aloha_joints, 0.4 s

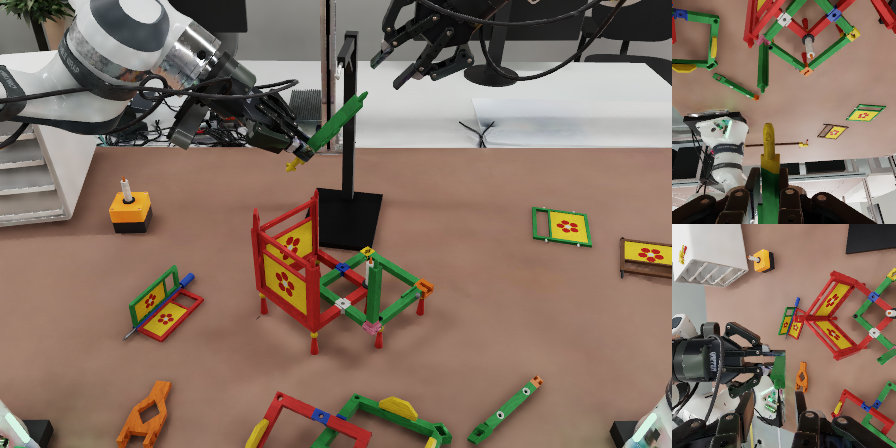R joints 53 -36 1 -135 29 134 44, 240 -78 528, 7 67 -74, -4 -74 -67, 35. L joints -3 -36 -45 -141 -81 125 -88, 251 37 408, -5 -75 -66, 100 -7 1, 15. Camera -502 0 817, 81 -1 -59, 0 -100 1
[-0.050, -0.627, -0.779, -2.454, -1.410, 2.176, -1.532, 0.18, 0.922, -0.633, 0.018, -2.354, 0.512, 2.338, 0.765, 0.41]

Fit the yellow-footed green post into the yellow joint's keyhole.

[-0.051, -0.620, -0.777, -2.453, -1.413, 2.178, -1.515, 0.00, 0.924, -0.627, 0.019, -2.354, 0.514, 2.345, 0.763, 0.41]
